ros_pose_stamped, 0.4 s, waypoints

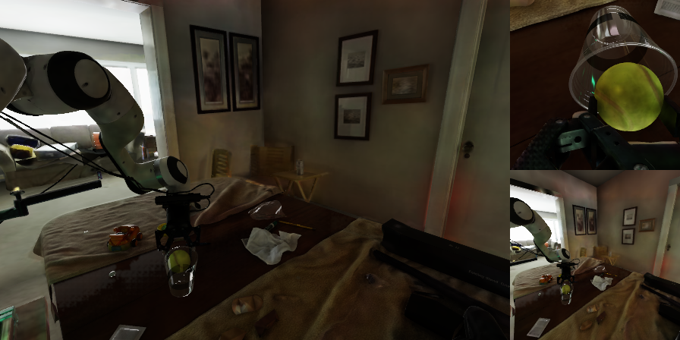R 451 180 38, -35 -68 -64, -90 43 3, 62. Camera 203 -467 487, 63 73 -26, 76 -65 -2
pose: {position: {x: 0.4512, y: 0.1801, z: 0.0377}, orientation: {x: 0.489, y: -0.763, z: 0.213, w: 0.364}}
gripper: {position: 0.0620}

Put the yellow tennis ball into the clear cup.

pose: {position: {x: 0.4544, y: 0.1708, z: 0.0383}, orientation: {x: 0.488, y: -0.762, z: 0.231, w: 0.357}}
gripper: {position: 0.0224}
